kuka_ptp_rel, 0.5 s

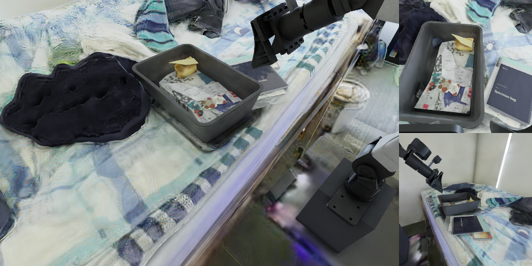R joints 1 73 72 -41 -1 -1, 340 8 262, 74 3 -68, 4 -100 0, 74. Camera 63 497 612, 47 -45 -76, -69 -73 0

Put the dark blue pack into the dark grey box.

PTP_REL {A1 -6.95, A2 1.99, A3 -2.59, A4 5.33, A5 -4.11, A6 11.35}
GRIP(72.9)
